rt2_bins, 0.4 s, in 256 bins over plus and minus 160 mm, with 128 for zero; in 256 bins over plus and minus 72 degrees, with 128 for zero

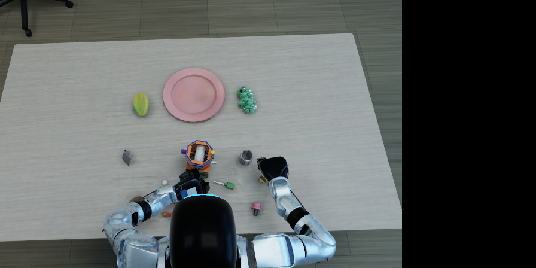R 254 -224 35, -11 25 -96, 94 35 -1, 45, tips -52 56 120, -53 109 128, -62 41 42. L 258 23 25, 69 -17 -70, -21 -98 3, 14, tips 5 77 130, 4 94 127, 45 43 58. Camera -10 0 1082, 38 0 -92, -4 -100 -1

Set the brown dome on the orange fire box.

0 128 128 128 128 128 128 146 128 128 128 128 128 128 128 128 128 116 132 141 128 128 128 202 128 128 128 128 128 128 128 128 128
